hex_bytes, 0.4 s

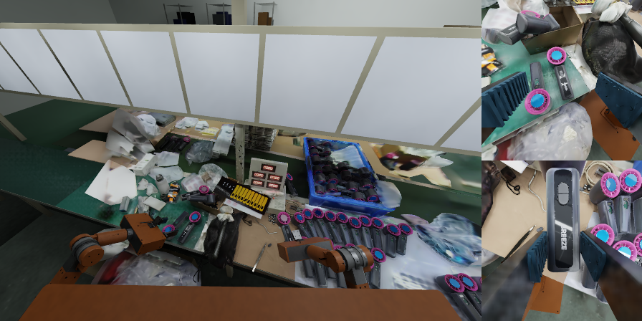R 207 697 277, -8 87 49, 99 0 15, 34. L -308 678 340, 47 71 52, 75 0 -66, 74. Base. Camera 821, 0 66 75, 100 0 0

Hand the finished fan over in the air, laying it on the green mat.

8C76E9753A567FC40FFFFC33A7B7CA5297FEAD5165800800800
